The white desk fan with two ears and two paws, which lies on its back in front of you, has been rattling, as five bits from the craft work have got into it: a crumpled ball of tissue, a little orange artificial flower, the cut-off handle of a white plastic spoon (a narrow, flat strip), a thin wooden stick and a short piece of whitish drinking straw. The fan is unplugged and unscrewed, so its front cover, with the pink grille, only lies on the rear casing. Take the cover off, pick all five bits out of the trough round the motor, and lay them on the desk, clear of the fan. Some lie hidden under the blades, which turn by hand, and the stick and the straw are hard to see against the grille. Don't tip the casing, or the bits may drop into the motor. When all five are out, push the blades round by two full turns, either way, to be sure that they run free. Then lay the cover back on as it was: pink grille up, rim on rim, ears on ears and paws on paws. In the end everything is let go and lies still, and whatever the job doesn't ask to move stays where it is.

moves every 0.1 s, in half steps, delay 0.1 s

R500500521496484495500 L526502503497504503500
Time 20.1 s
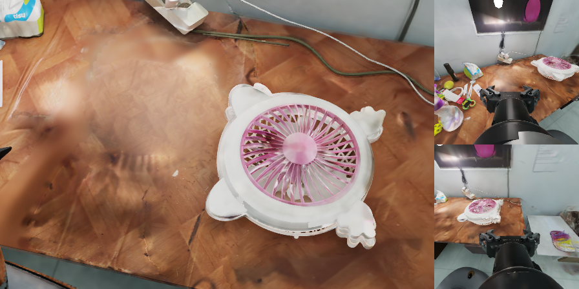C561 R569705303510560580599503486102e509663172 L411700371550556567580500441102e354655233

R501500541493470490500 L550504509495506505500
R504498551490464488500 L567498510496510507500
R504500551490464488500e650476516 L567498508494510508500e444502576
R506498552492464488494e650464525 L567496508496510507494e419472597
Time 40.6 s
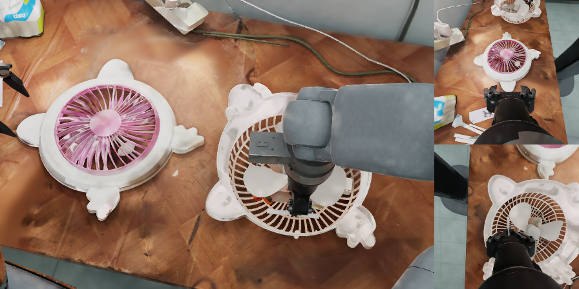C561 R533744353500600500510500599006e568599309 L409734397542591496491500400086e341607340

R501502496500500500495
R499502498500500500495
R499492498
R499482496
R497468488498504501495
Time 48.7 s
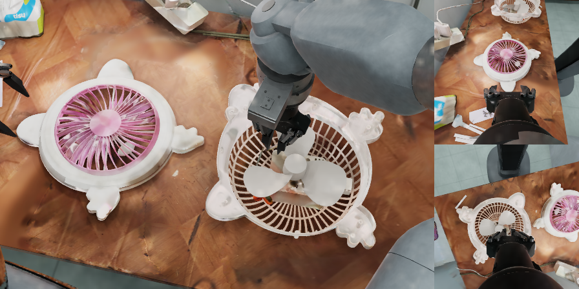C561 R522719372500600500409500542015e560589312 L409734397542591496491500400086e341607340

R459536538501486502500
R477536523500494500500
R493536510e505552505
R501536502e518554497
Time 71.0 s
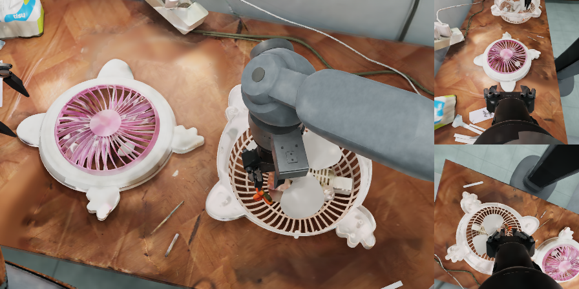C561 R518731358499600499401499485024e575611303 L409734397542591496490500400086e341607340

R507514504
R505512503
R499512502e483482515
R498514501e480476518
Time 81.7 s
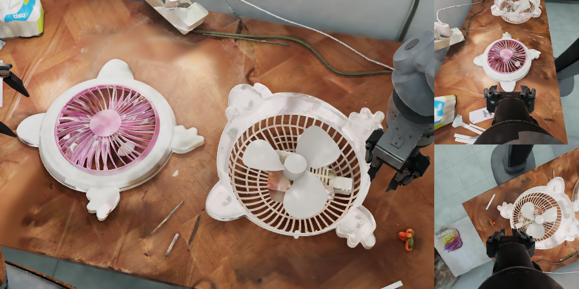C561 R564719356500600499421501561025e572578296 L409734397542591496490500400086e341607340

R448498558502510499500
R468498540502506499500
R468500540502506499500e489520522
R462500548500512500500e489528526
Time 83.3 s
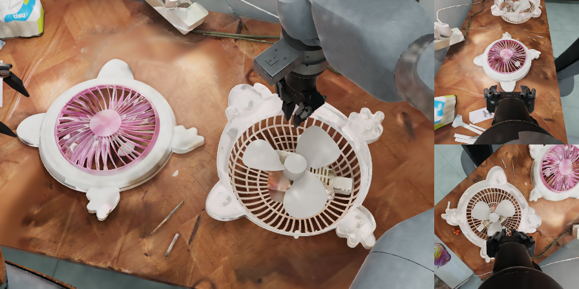C561 R532727388500600500437500578017e558603317 L409734397542591496490500400086e341607340

R536528496
R562504493e542524472
R559498494e542524472
R539502483
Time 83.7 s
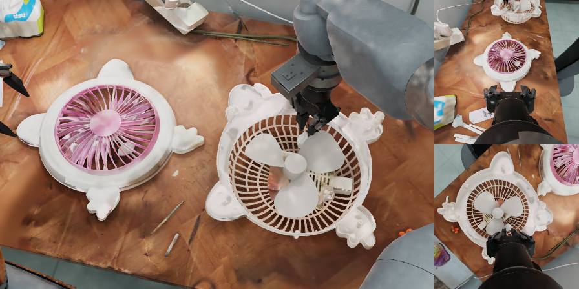C561 R540732387501600500437500578017e562608315 L409734397542591496490500400086e341607340

R533500476
R535498476
R508500498
R485504513e495522505
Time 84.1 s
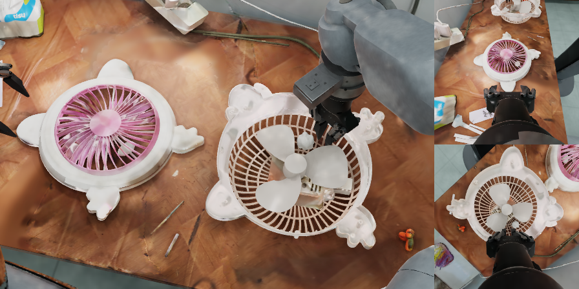C561 R546732383500600500438500579017e567609310 L409734397542591496490500400086e341607340

R480504518e492526508
R486504510
R493502510500500500525
R493502510500500500525
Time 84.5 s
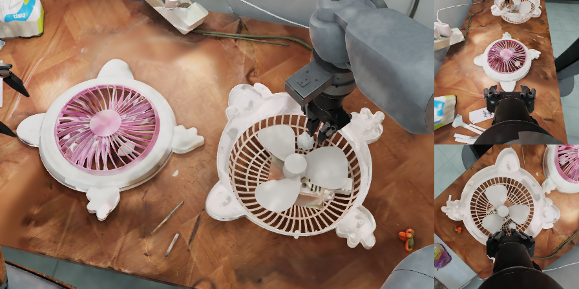C561 R543733385500600500438500578024e566612312 L409734397542591496490500400086e341607340

R491502511500500500518
R493502510500500500505
R491502511e498518501
R490502509e500520500
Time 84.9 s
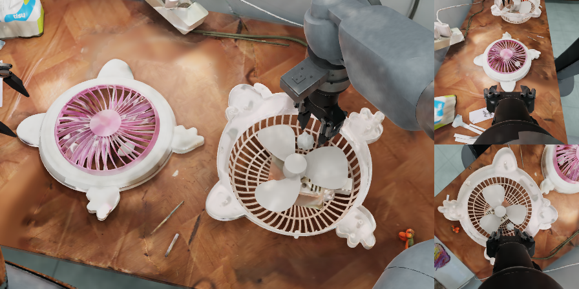C561 R541734387500600500437501578041e565614313 L409734397542591496490500400086e341607340

R491502507
R502500506
R501500504
hold
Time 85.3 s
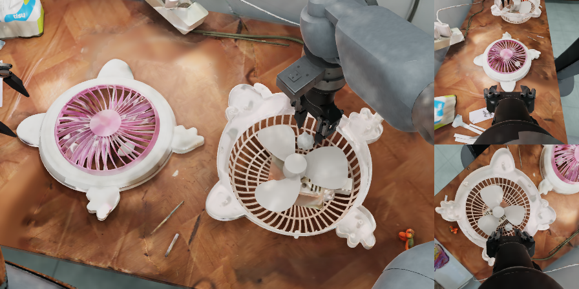C561 R540734387500600500437500578041e564616313 L409734397542591496490500400086e341607340

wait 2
R501514504
R503530503
R500538500
R501536498
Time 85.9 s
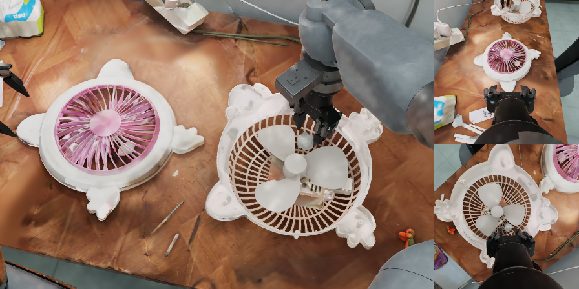C561 R540739388500600500438500578041e563618313 L409734397542591496490500400086e341607340

R502520499500502500460e501524498
R502508499500502500460e505516495
R501500502501502502470
R502500501500500500479
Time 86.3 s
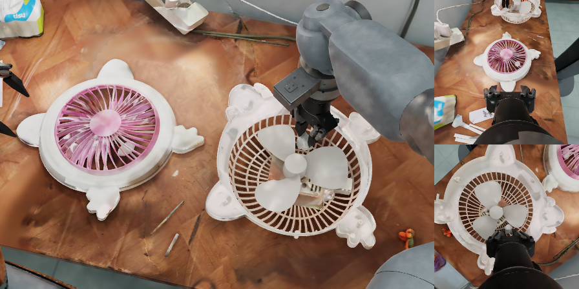C561 R540741388500600500438500578022e563622313 L409734397542591496490500400086e341607340

R502500499500500500479
R502500499500500500479
R502482499
R500464500
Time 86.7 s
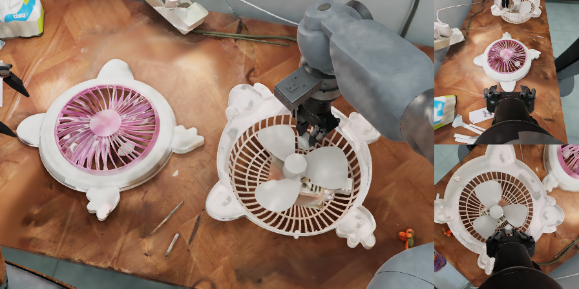C561 R540741388500600500438500578022e563621313 L409734397542591496490500400086e341607340

R499434504
R497416503
R497400505e528464480
R497392503e525462478
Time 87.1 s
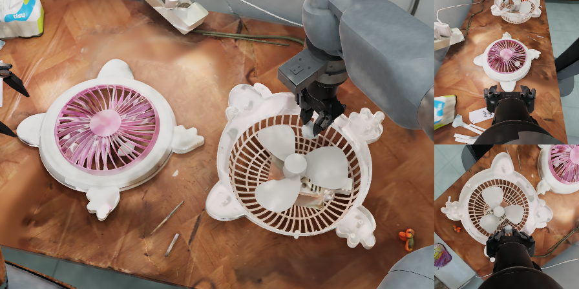C561 R541728387500600499438501579022e566615311 L409734397542591496490500400086e341607340

R493434504
R495476505
R497502497
hold
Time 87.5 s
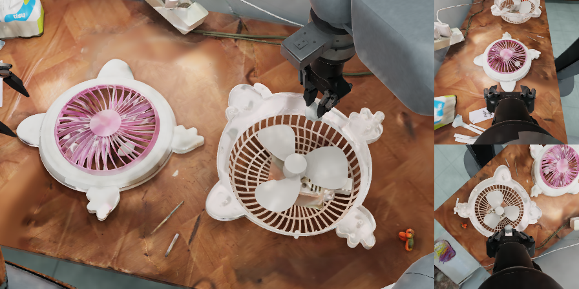C561 R540717388500600500438500578022e570610308 L409734397542591496490500400086e341607340

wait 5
R527500486
R555498472500502500490
R564498470
R560494471502502499490
R560496469
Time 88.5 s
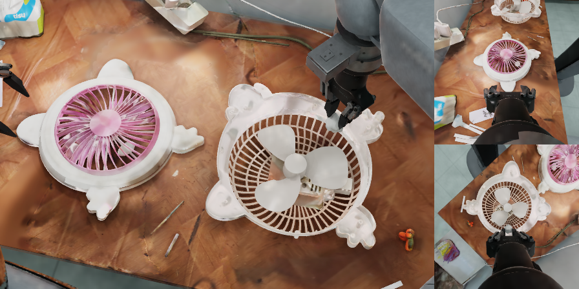C561 R550717383500600500439500579022e575609303 L409734397542591496490500400086e341607340

R560496471500502500490
R558496469
R562494470502504499490
R560494471
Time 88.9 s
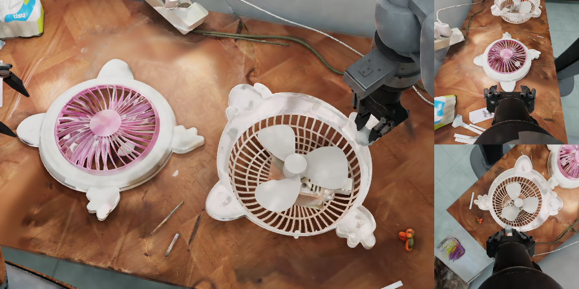C561 R562717376500600500440500580022e581608295 L409734397542591496490500400086e341607340

R560498471
R560502469500502500490
R560504469
R557516474500504500490
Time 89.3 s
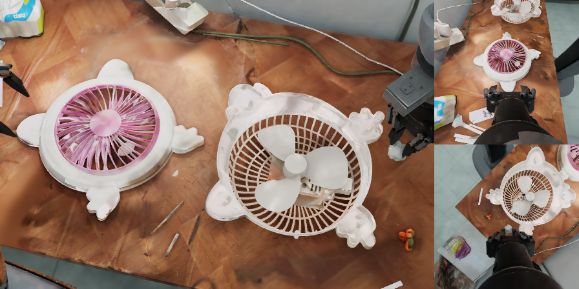C561 R575717369500600500442500581022e587608287 L409734397542591496490500400086e341607340

R555526474
R551530475
R534546482500504500490e508534483
R520562490e503544495
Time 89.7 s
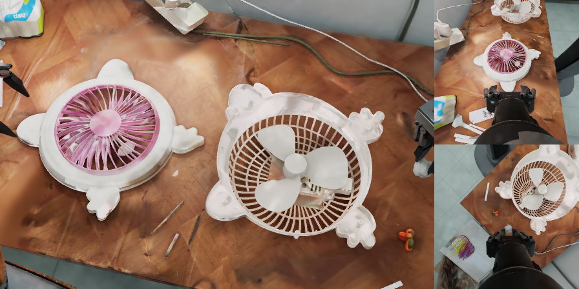C561 R585722364500600500443500582022e589610283 L409734397542591496490500400086e341607340

R509558493
R506558498500504500490
R501564504
R499562498
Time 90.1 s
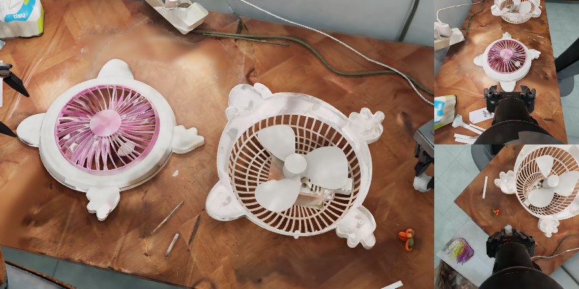C561 R587734363500600500445500584022e589617283 L409734397542591496490500400086e341607340

R502546499
R503534503
R501518504500502500521
R502506501500502500521
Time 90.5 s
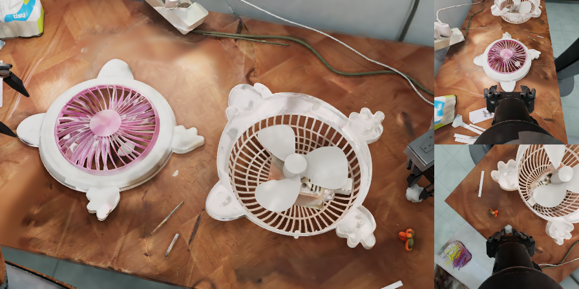C561 R587744362500600500446500584023e587622285 L409734397542591496490500400086e341607340

R501498504502500499517
R501498504502500499506
R499498504
R501498504
